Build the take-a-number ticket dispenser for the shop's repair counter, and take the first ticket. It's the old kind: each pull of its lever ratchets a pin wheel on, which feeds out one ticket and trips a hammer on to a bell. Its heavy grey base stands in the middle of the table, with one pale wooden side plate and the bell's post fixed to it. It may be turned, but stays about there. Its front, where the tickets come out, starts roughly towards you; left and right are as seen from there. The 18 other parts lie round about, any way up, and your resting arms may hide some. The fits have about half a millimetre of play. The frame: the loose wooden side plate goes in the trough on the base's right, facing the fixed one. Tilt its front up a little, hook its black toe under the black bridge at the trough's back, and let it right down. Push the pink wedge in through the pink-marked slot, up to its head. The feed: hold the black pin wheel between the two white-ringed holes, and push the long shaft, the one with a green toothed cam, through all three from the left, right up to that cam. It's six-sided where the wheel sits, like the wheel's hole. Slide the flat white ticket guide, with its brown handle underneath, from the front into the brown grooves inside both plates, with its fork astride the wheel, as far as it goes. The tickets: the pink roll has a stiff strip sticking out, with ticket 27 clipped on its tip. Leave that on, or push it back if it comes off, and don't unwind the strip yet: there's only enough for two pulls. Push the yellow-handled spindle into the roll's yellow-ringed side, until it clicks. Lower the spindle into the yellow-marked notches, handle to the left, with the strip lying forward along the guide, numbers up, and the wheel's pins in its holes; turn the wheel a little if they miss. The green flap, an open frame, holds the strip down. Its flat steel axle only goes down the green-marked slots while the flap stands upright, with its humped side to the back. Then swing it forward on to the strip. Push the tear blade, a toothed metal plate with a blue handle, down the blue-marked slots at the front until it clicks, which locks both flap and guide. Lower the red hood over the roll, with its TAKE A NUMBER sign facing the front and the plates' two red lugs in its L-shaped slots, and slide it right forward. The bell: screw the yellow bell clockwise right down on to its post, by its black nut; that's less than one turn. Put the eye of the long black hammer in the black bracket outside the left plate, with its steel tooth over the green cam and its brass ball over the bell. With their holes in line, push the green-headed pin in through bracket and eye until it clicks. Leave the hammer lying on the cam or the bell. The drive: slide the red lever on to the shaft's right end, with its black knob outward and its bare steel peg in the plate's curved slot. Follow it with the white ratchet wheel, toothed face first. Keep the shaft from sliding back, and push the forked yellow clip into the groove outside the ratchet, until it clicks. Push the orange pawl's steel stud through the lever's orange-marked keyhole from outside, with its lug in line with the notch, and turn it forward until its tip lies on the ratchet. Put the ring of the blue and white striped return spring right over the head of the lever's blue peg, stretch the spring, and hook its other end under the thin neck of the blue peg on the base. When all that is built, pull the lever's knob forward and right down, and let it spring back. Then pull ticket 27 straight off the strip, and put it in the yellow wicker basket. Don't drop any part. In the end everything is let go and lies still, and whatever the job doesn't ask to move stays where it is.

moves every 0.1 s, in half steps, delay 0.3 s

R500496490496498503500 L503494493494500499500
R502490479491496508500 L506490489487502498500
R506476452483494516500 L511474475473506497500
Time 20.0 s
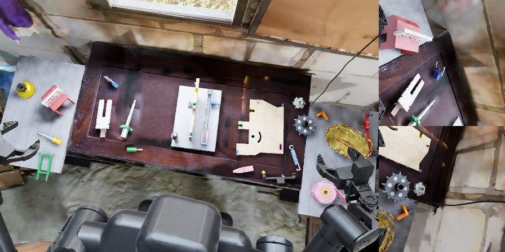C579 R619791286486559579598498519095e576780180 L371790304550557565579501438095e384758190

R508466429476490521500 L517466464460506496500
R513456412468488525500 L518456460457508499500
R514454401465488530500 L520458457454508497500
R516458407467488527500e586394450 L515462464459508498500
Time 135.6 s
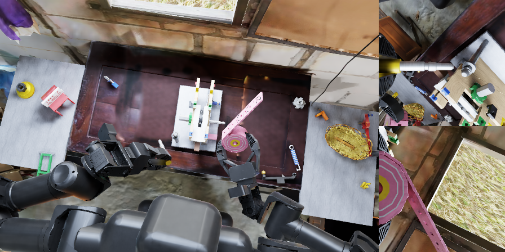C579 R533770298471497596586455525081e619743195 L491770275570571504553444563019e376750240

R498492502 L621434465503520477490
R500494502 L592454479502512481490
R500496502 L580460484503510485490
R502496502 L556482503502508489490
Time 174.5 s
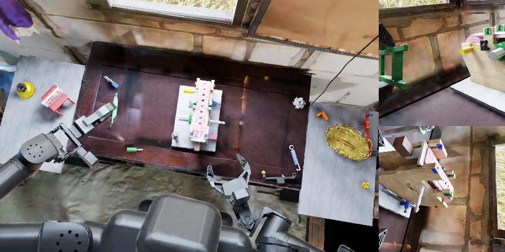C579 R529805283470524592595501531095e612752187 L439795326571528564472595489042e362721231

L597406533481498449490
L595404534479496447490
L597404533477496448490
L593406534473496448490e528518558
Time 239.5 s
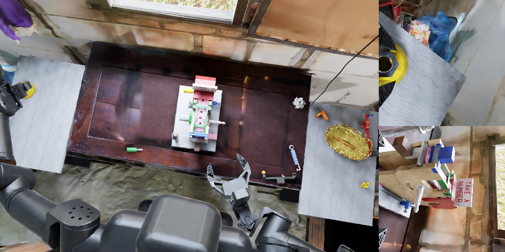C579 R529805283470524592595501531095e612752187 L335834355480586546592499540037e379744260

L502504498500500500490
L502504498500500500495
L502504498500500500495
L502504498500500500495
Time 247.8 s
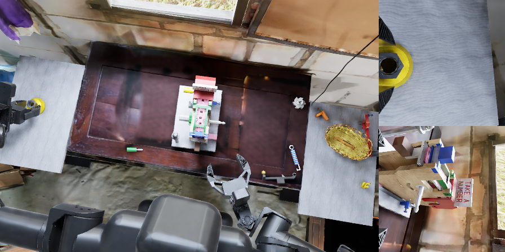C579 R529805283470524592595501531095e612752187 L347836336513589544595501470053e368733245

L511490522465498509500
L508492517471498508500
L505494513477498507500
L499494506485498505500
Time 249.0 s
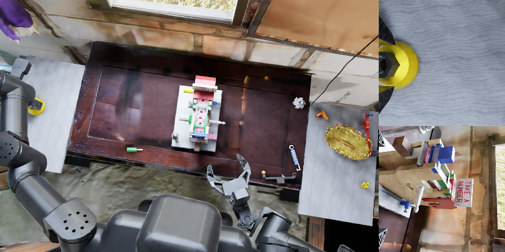C579 R529805283470524592595501531095e612752187 L347836336499600500596500470053e388742272

L500500500500500500495
L500500500500500500490
L500500500500500500490
L500500500500500500490
L500500500500500500490
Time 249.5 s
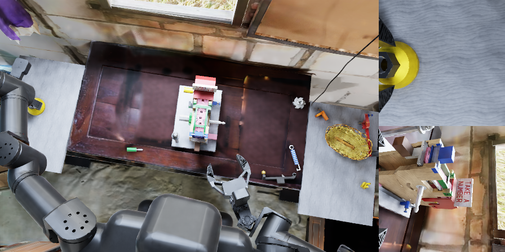C579 R529805283470524592595501531095e612752187 L347836336499600500596500471049e388742272

L500500500500500500490
L500500500500500500490
L502500500500500500490
L502502500500500500490
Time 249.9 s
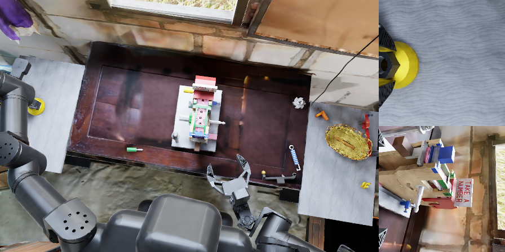C579 R529805283470524592595501531095e612752187 L347836336499600500596500471037e388742272

L502502500500500500490
L500504500500500500490
L500504500500500500495
L502504500500500500495
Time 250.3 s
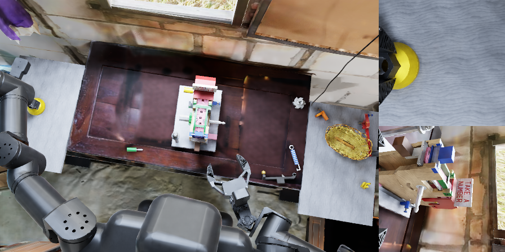C579 R529805283470524592595501531095e612752187 L347835336499600500596501471032e388741272

L502504500500500500495
L502504498500500500505
hold
L502504500
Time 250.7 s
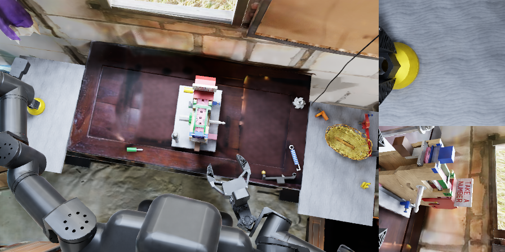C579 R529805283470524592595501531095e612752187 L347835336500600500596500471032e388741272

hold
hold
L502504498
L502504498
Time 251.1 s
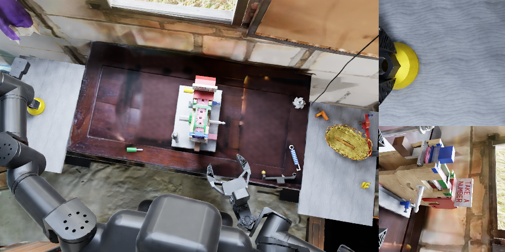C579 R529805283470524592595501531095e612752187 L347835336500600500596500471032e388741272

L502504498
L502504498
L502504498
hold
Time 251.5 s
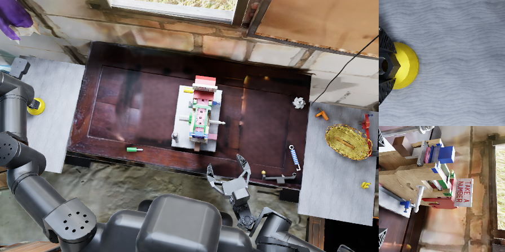C579 R529805283470524592595501531095e612752187 L347835336500600500596501471032e388741272

hold
R490502492495496507500 L502492498
R480504482493494514500 L500482498
R460508463485486528500 L498458500
R444512448479480539500 L498442500
R446514446479482537500 L528436498502504500500
R449514449481484535500 L557440490500506500500
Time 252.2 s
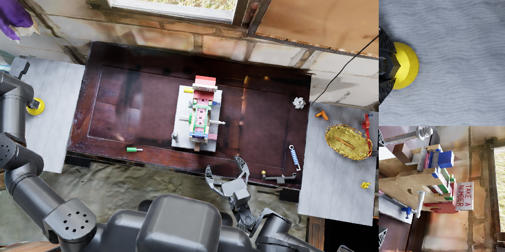C579 R526805281464524590593510535095e612752187 L347833335500600500596500471032e385740270

R457510460486486529500 L596452480500510500500
R467510468488488523500 L619460474500512500500
R479508478491492514500 L629462470500514500500
R487504486494496509500 L627462472502512500500
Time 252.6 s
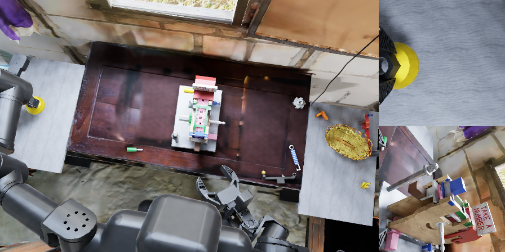C579 R515806271446524581582538543095e611753185 L355821333499600500595500470032e378735264

R494502493 L627462470502510498500
R497502496 L628450468502510502500e495432515
L652442465502512502500e502446520
L667438460500512502500e509462525
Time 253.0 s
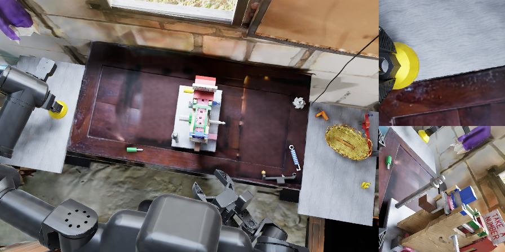C579 R511807267440523577575548545095e611754185 L378816327500600499593499463032e374732260

L677432456500512500500e514474528
L685430454500514500500e519478533
L690428453500514500500e524482538
L686432450500514502500e529484543
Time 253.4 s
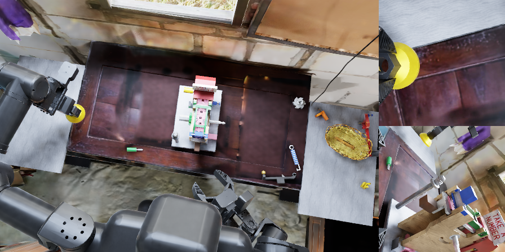C579 R511807267440523577575549545095e610754184 L398811322500600499591500459032e374725263

L674438450498514502500e536484548
L654450452498514502500
L632460465500512502500
L625464470500512500500
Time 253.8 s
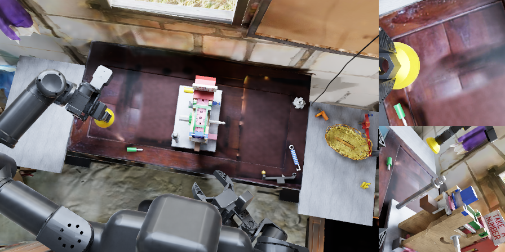C579 R511807267440523577575549545095e610754184 L429801315500600500588500452032e378722268

L627464470500512500500
L625462470502512500500e571462559
L615466472502510500500e572452553
L602466479502510502500
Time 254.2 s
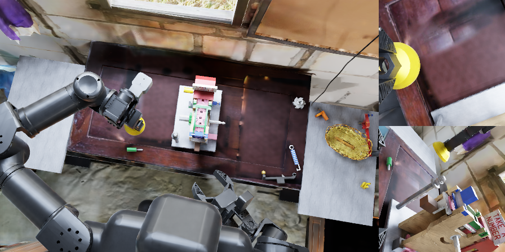C579 R511807267440523577575549544095e610754184 L457793307500600498584499446032e388720279

L580478484502506502500
L565488489502504500500
L545506493e542470518
L536518499e538468515
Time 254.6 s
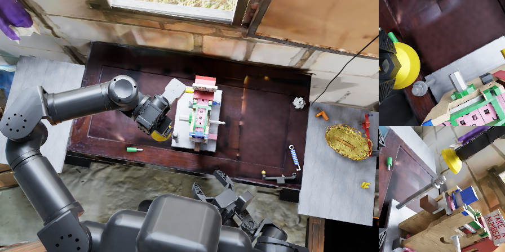C579 R511807267440523577575549544095e610754184 L479786301499600498580500440032e402714289

L520518506
L515514503
L508506500e513486503
L504504499e509484502
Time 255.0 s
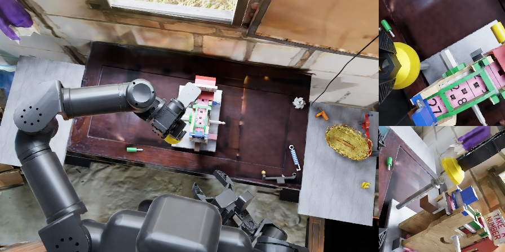C579 R511807267440523577575549544095e610754184 L488788299500600499579499439032e410710292

L501498506
L503498504
L503498504
L503498504
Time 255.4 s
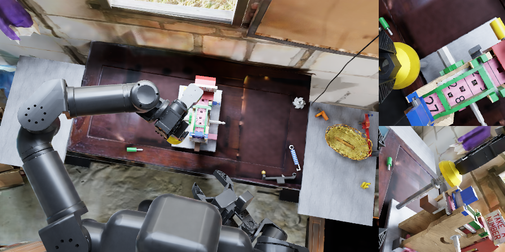C579 R511807267440523577575549544095e610754184 L489790299499600498579500439032e412708293

L503498504
L503498504
hold
hold
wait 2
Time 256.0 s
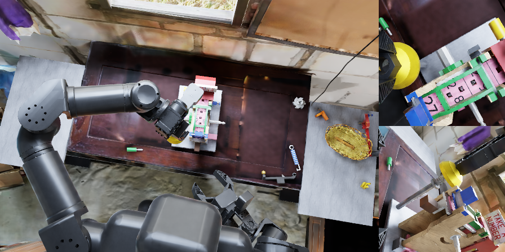C579 R511807267440523577575549544095e610754184 L489790300500600499579500439032e412709293

L498522498502500500508
L498540498
L496540491
L496532493
L497530496e504502501
L497522496e504496501
L498514498
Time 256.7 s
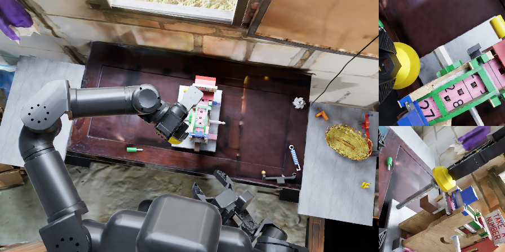C579 R511807267440523577575549544095e610754184 L489796300500600501579500439032e412711293

L500514500
L500512498
L497514496
L500514498
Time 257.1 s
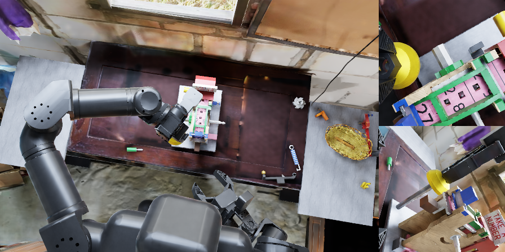C579 R511807267440523577575549544095e610754184 L489799300500600500579500439032e413711294

L499512496
L499512496
L499516496
L499518496
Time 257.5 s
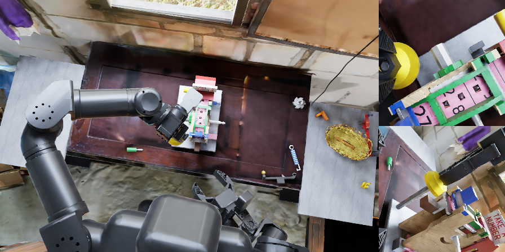C579 R511807267440523577575549544095e610754184 L489801300500600500579500439032e413712294

L497522496
L500500500500500500500
L500500500
L500496502
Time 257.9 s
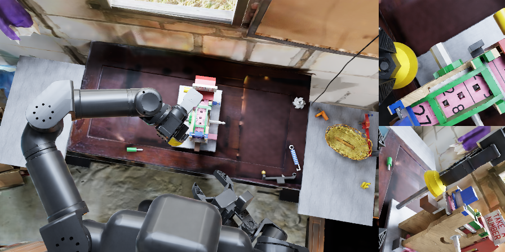C579 R511807267440523577575549544095e610754184 L490801300501600501579500439032e413712294

hold
hold
L500504500505500495500
L498506498511500492500
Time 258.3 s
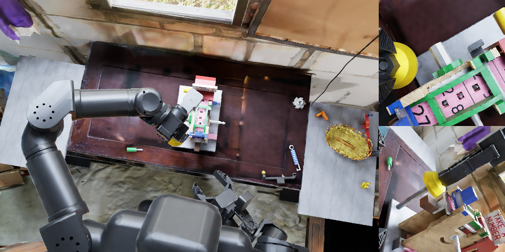C579 R511808267440523577575549544095e610754184 L490801300500600500579500439032e413713294

L497506496507500494500
L497506496
L497508496
L497508496
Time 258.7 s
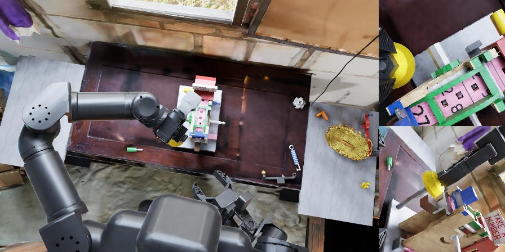C579 R511808267440523577575549544095e610754184 L490802300504600505579500439032e411713293

L498508498
L498510498
L497512496
L497510496
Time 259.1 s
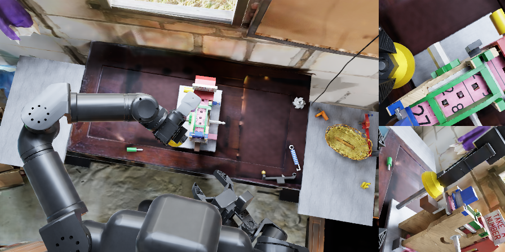C579 R511808267440523577575549544095e610754184 L490802300504600506579500438032e410714293

L497506496
L497506496
L497504496
L497504496
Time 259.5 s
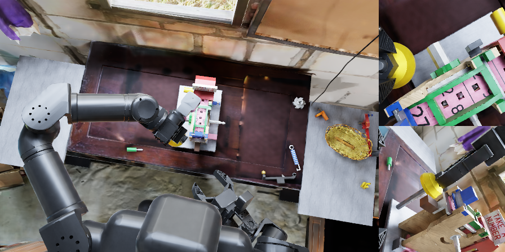C579 R511808267440523577575549544095e610754184 L490803300504600506579500439032e410714293

L497504496
L497504496
L497504496
L497504496
L497504496
L497504496
L497504496
L497504496
L497504496
L498504498498514500500
L500504498500528500500
L500504498500532500500
L500504500502532502500
L500504500500546502500
L500504498500560500500
L500504500500562500500
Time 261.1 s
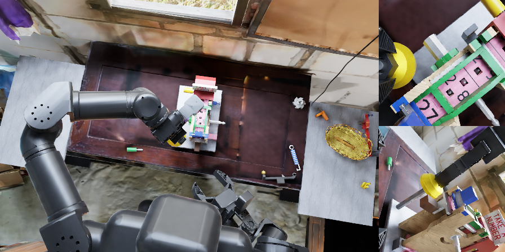C579 R511808267440523577575549544095e610754184 L490804300506600505566500425032e413714293

L500504498500562502500
L500504498500564502500
L500504498500564500500
L500504498500564500500
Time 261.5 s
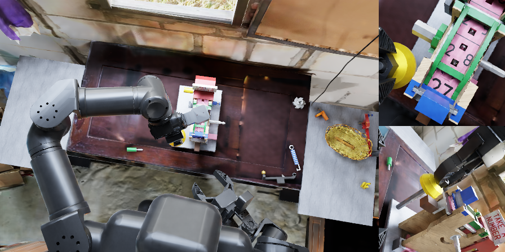C579 R511808267440523577575549544095e610754184 L490804300507600503529500404032e417714295

L500504498502568500500e487440497
L498504498502576500500e487412495
L496504499504580501500e488416492
L492504500504574501500
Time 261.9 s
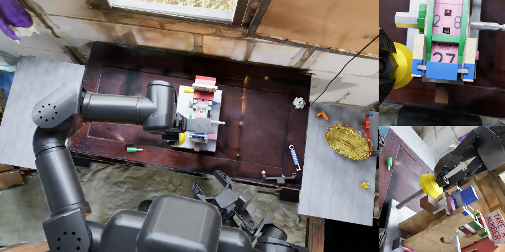C579 R511808267440523577575549544095e610754184 L490804300508600498489499401033e418717295

L492504500502566502500
L492504502500564502500
L492504502500564502500
L492504502500564502500e491494496
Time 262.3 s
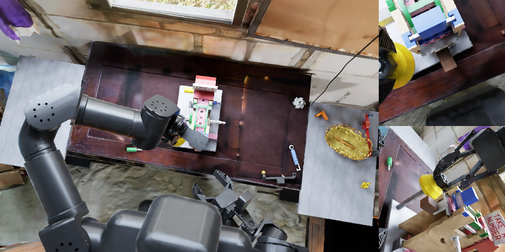C579 R511808267440523577575549544095e610754184 L491804299507600496440501420033e416703294

L492504502500564500500e494504499
L494504501500562500500
L495504503500562500500
L495504503500562502500
